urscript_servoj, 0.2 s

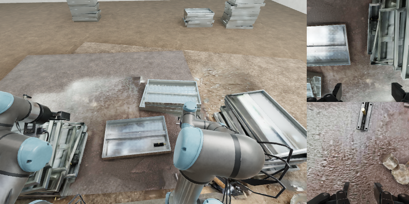R joints 76 -79 124 -135 -90 -96, 479 -289 70, 0 0 -100, -99 14 0, 47. L joints 72 -126 110 -102 -82 -16, 376 363 449, 49 -1 -87, -1 100 -1, 88. Camera -71 -48 1001, 69 -4 -72, -6 -100 0
servoj([1.3240, -1.3832, 2.1587, -2.3497, -1.5703, -1.6746]) # right
rq_move(119) # right
servoj([1.2574, -2.1956, 1.9194, -1.7809, -1.4271, -0.2869]) # left
rq_move(0) # left

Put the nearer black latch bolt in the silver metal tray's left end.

servoj([1.0815, -1.3933, 2.1806, -2.3614, -1.5699, -1.7942]) # right
rq_move(120) # right
